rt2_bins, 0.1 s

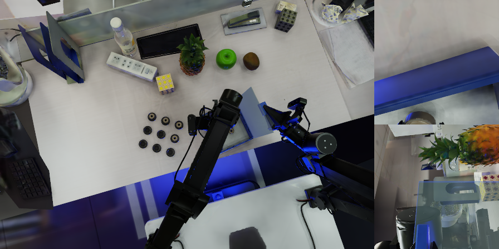R 348 -151 174, 82 57 5, -2 12 -99, 8. L 349 -3 28, -1 3 -100, 97 -23 -1, 21. Camera 274 132 882, 13 -4 -99, -26 -96 1

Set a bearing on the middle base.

0 128 128 128 128 128 128 255 129 128 142 128 127 128 223
